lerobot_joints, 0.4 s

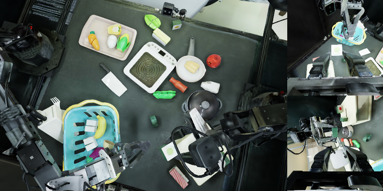R joints -46 27 -16 71 76 -3, 222 41 253, -52 77 -37, 15 -34 -93, 41. L joints 24 -20 35 33 25 -44, 214 120 240, 52 -62 -59, -74 -67 6, 36. Camera 163 30 750, -13 -4 -99, -26 96 -1
{"right_j1.pos": -45.8, "right_j2.pos": 26.9, "right_j3.pos": -16.2, "right_j4.pos": 71.1, "right_j5.pos": 75.5, "right_j6.pos": -2.9, "right_grip.pos": 67, "left_j1.pos": 23.9, "left_j2.pos": -19.9, "left_j3.pos": 35.2, "left_j4.pos": 33.0, "left_j5.pos": 25.1, "left_j6.pos": -44.1, "left_grip.pos": 60}

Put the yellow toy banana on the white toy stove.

{"right_j1.pos": -46.7, "right_j2.pos": 16.8, "right_j3.pos": -3.6, "right_j4.pos": 62.3, "right_j5.pos": 70.8, "right_j6.pos": 1.3, "right_grip.pos": 68, "left_j1.pos": 36.2, "left_j2.pos": -22.0, "left_j3.pos": 37.6, "left_j4.pos": -9.5, "left_j5.pos": 22.5, "left_j6.pos": 9.8, "left_grip.pos": 40}
